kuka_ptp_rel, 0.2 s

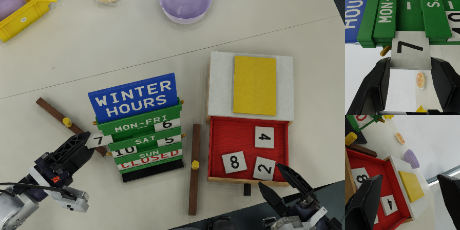R joints 66 -60 -19 -28 -16 -40 -28, 161 -209 145, 90 43 -8, 31 -48 82, 61. L joints -19 70 -6 -8 5 -41 -19, 299 112 208, 51 -86 -10, -17 2 -98, 41. Camera 77 9 939, 30 -8 -95, -24 -97 0

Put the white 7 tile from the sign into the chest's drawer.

R: PTP_REL {A1 0.09, A2 -0.05, A3 -0.10, A4 -0.08, A5 0.13, A6 0.08, A7 0.04}
R: GRIP(61.8)
L: PTP_REL {A1 7.64, A2 3.33, A3 5.10, A4 -1.11, A5 -1.56, A6 -3.95, A7 0.33}
L: GRIP(0.0)
